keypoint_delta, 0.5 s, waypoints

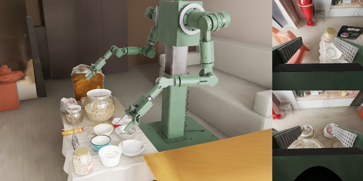R -425 622 2012, -69 69 -22, -31 0 95, 85. L -80 661 1213, -69 68 -27, -36 1 93, 85. Base. Camera 976, 0 34 94, 100 0 0

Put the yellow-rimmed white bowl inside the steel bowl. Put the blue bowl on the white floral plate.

R500500500 L500500500 B522513500
